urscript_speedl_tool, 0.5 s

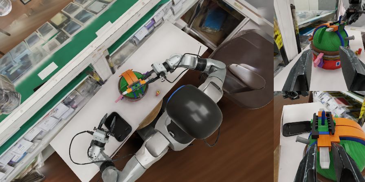R 39 764 238, -82 28 -50, -51 1 86, 18. L -123 762 66, 35 -6 93, 94 0 -35, 33. Camera 919, 0 97 24, 100 0 0

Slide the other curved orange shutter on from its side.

speedl(in_tool([0.002, -0.001, 0.002, 0.00, 0.00, 0.00]), a=5) # right
rq_move(255) # right
speedl(in_tool([0.000, 0.000, 0.000, 0.00, 0.00, 0.00]), a=5) # left
rq_move(155) # left
